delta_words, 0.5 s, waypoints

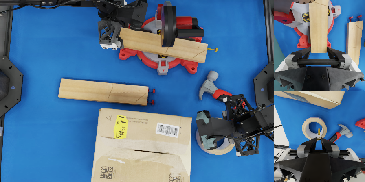R 269 695 56, 4 100 2, -16 -1 99, 14. L -39 726 349, 33 94 -7, -21 0 -98, 60. Camera 784, 1 97 23, 100 -1 0

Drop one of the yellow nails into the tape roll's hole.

R left 15 down 9 near 22 tipnear 1 tipleft 2 close 14 L right 0 tipaway 0 close 15
